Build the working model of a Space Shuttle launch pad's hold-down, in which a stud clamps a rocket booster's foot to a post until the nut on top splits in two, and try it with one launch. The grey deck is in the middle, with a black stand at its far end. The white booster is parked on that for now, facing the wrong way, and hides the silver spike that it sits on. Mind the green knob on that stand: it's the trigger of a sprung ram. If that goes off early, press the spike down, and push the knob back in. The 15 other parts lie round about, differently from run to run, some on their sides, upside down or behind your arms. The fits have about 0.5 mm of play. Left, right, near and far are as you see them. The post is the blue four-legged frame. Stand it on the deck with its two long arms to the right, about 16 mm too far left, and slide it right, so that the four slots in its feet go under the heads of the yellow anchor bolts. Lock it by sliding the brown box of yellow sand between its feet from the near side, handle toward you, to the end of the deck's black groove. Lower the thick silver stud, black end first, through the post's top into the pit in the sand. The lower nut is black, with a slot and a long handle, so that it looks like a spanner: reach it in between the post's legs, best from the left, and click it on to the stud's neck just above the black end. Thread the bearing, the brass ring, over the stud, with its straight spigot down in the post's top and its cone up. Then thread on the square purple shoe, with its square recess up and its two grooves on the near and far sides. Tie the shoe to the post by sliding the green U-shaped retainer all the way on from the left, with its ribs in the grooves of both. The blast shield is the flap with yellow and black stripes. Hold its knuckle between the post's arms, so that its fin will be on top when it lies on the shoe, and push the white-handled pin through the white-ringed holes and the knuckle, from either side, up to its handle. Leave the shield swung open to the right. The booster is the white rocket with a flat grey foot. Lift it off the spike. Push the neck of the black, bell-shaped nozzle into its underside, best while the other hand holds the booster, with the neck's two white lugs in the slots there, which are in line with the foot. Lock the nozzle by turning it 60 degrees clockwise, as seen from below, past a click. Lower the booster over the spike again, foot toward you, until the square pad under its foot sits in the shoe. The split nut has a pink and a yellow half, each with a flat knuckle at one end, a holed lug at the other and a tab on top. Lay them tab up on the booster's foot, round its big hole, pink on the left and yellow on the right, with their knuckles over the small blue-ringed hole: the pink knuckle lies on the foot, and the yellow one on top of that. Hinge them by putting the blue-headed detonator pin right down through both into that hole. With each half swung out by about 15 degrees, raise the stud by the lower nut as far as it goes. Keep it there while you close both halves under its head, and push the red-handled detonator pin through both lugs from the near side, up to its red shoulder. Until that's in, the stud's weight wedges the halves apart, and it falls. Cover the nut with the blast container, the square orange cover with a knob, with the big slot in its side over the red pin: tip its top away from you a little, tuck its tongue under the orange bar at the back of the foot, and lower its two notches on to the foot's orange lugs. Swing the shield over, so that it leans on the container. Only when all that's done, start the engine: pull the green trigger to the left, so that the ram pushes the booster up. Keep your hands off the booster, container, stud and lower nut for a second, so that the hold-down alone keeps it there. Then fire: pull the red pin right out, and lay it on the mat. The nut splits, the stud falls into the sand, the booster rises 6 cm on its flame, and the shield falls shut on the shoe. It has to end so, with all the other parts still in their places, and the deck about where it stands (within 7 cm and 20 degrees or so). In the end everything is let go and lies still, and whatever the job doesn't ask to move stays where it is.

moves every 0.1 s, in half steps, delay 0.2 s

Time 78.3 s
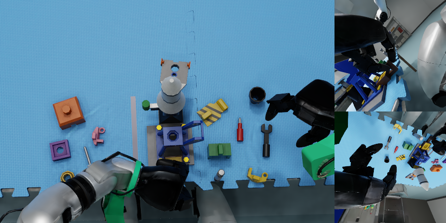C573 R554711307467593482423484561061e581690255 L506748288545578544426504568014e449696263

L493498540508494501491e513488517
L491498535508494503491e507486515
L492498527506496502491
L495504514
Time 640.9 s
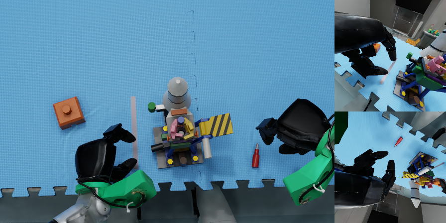C573 R552723304483598495415488551019e586673255 L482739303549580535509535407032e437699243

R499462514493508516505 L520516498504492500505
R499464514493506514505 L518514499504496500505
R499464516495506514505 L522512500504498500505
R501466516495506512505 L518512499504500500505
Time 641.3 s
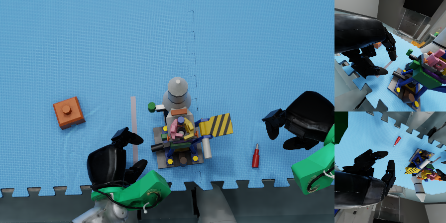C573 R554718305476596486418488556019e585672256 L485742303547579541520536409032e442705243

R501466514497506512505 L520510499504502500505
R499466514497506512500 L520510499504502500500
R499468512497506512500 L522506498
R497474512499504510500 L520500498506504500500
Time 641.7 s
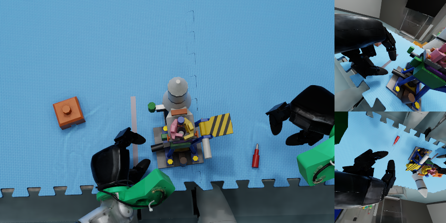C573 R554715306472594482420488559019e585673257 L486745304546579542523535409033e445707244

R497478510504502506500 L516498495506504500500
R495482510506502506500 L516494495506504500500
R495482508506502504500 L514494495506506500500
R497482510506502504500 L514494495504506500500
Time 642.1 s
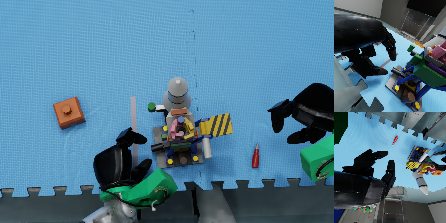C573 R554714306469593479422488561019e585673257 L487747304545579543524535410033e446708244

R497484510506502504500 L514496495504506500500
R499484510506502504500 L517496493504506500500
R497484508506500504500 L517496493504506500500
R497484508506500504500 L517494493504506500500
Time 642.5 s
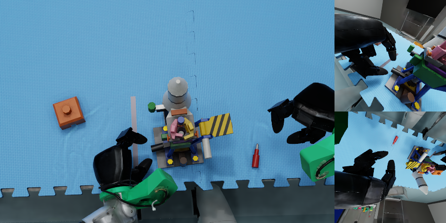C573 R554714306469593480422488561019e585672257 L487746304545578543524536410033e446708244

R497484510506502504500 L517494493504506500500
R497484510504502504500 L517494493504506500500
R497484510504502504500 L517494493504506500500
R497484510506502504500 L516494495504506500500
R497482510506502504500 L510496495
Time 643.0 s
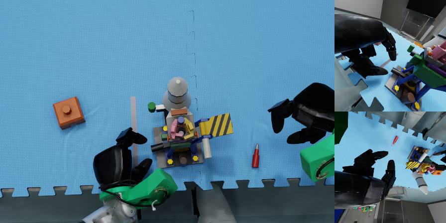C573 R554714306470593479422488561019e585672257 L487746304545578543524536410033e446708244

R497482510506502504500 L506500496
R497484510506502504500 L506500496
R497484510506502504500 L506500498
R497484510506502504500 L504500498
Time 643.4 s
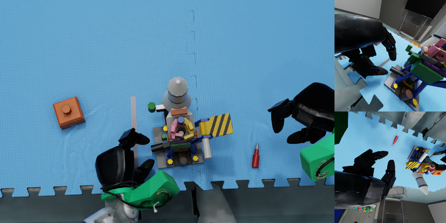C573 R554714306469593479422488561019e585672257 L488746304546578543522537410033e447708244

R497484508506502504500 L504498498
R497484508506502504500 L504498498
R497486508504500504500 L504498498
R499486508 L504498498
R499486508 L504498498
R498486506504502504500 L504498498
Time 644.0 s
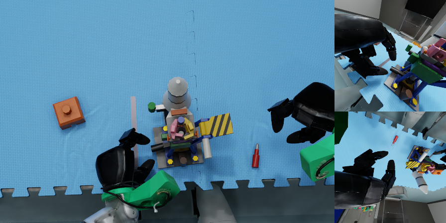C573 R554713306469593480422487561019e585672257 L488746304546578543522537410033e447708244

R497486508506502504500
R495486508506502504500
R498488506
R498488506
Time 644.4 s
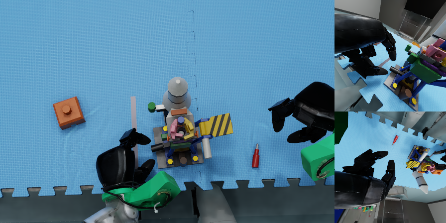C573 R554713307469593480422487561019e585672257 L489746304546578543522537410033e447708244

R500488506
R500490506
R500490506
R500490506
R500490506
R500490506
R500490506
R500490504
R500492504
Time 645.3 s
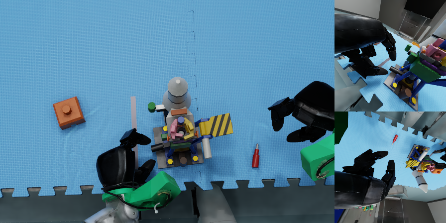C573 R554713307468593481422486561019e585672257 L489746304546578543522537410033e447708244

R498492504
R500492504
R500492504
R500492504 L506508504
R498492502 L509516509
R498492502 L505516508
R498492504 L501512508500498502500
R500492504 L505510508
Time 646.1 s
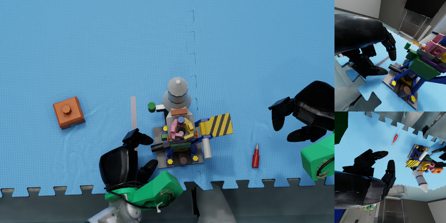C573 R554713307468593481422486561019e585672257 L490747304546578543522537410033e448709245

R500492504 L507512511502498500500
R498492504 L501508508
R498492504 L501508508
R500492504 L503508510
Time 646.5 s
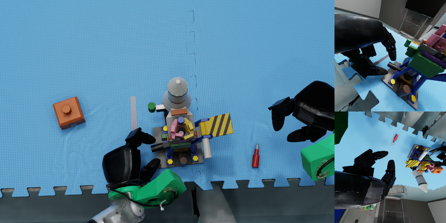C573 R554712307468593481422486561019e585672257 L491749305546578543522536410033e450710245

R500492504 L503510510
R500492504 L501506508
R498492504 L500502504
R498492504
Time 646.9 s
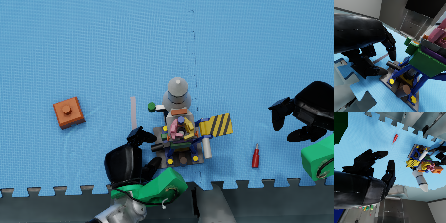C573 R554712307468593481422486561019e585672257 L492751306545578544523537410033e452711246

R498494502
R498494502
R498496502
R500496504
R500496502
R500496502
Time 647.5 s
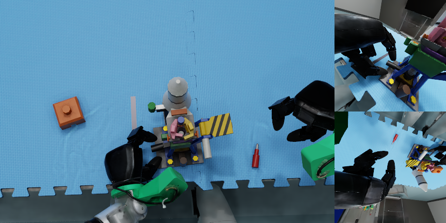C573 R554712307468593481422485561019e585672257 L492751306545578544523537410033e452711246

R500494502
R500494502
R500496502
R500496502
R500496502 L502502500
R498496502 L502502500498498500500
R500496502
R500496502
R498496502
R498496502
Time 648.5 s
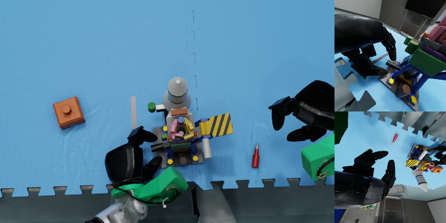C573 R554712307468593482422485561019e585672257 L492751306545578544523537410033e453711246

R500496502
R500496502
R500496502
R498496502
